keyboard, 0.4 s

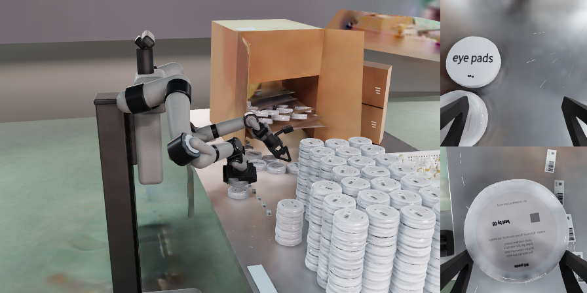R 72 779 1731, -5 80 60, 100 3 5, 82. L 292 768 1981, 68 73 10, 16 -1 -99, 89. Camera 876, 0 34 94, 100 0 0

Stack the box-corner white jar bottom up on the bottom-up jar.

R> d3 f19 w25 k10 q1 l1 x41 L> d21 f41 w60 k1 j8
